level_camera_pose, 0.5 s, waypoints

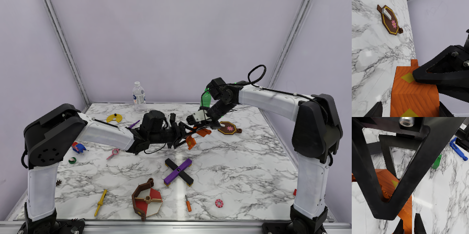R 96 500 523, -58 81 4, -39 -32 86, 7. L 64 513 496, 89 30 34, 37 -92 -15, 63. Camera 659, 1 64 77, 100 -1 0
R524625381442581504461468586007 L516628374589530534537408485063

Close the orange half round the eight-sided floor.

R525625381444582504461469586000 L516626374589528535535408484063
